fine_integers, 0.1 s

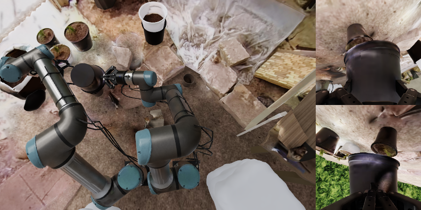R 529 315 227, 19 92 -33, -95 9 -29, 0. L 537 461 229, 5 -84 -54, 95 -12 29, 88. Camera 80 -3 1160, 29 1 -96, -1 -100 -1
52945,31528,22700,-14669,13178,7071,0,53747,46124,22927,17746,13268,-6632,8760

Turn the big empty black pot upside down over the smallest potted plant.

52792,32211,22814,-14621,13590,7665,35,53794,46329,22934,17657,13725,-7294,8760
